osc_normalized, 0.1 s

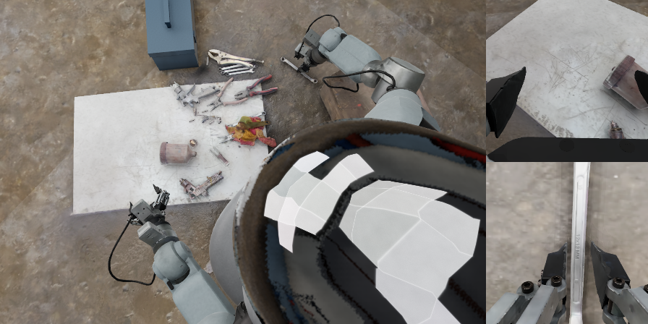R 343 -605 18, 27 1 -96, 7 -100 1, 20. L 412 214 262, 80 -13 -59, -15 -99 2, 92. Camera 126 29 1219, 11 -12 -99, -75 -66 0

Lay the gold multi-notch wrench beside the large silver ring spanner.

[0.000, 0.000, 0.000, 0.000, 0.000, 0.000, 0.47, 0.000, 0.000, 0.000, 0.000, 0.000, 0.000, -1.00]
